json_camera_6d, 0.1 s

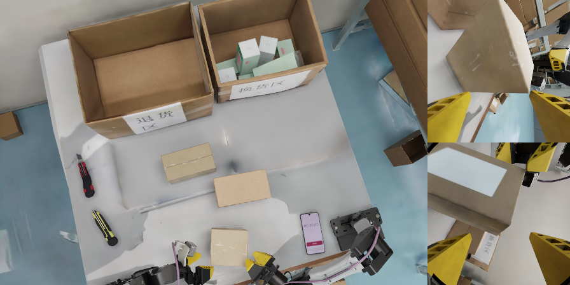R 136 405 1318, -74 -60 30, -36 -2 -93, 94. L -33 430 1348, 87 -12 47, 49 20 -85, 94. Camera 1568, 0 -19 -98
{"right": {"position": [0.136, 0.405, 1.318], "rotation": [-0.564, 0.802, 0.199, -0.358, -0.019, -0.934], "gripper": 0.094}, "left": {"position": [-0.033, 0.430, 1.348], "rotation": [-0.006, -0.972, -0.234, 0.490, 0.201, -0.848], "gripper": 0.094}}

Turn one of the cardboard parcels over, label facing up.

{"right": {"position": [0.121, 0.412, 1.330], "rotation": [-0.529, 0.817, 0.231, -0.388, 0.010, -0.922], "gripper": 0.094}, "left": {"position": [-0.021, 0.423, 1.335], "rotation": [0.046, -0.970, -0.241, 0.425, 0.237, -0.874], "gripper": 0.094}}
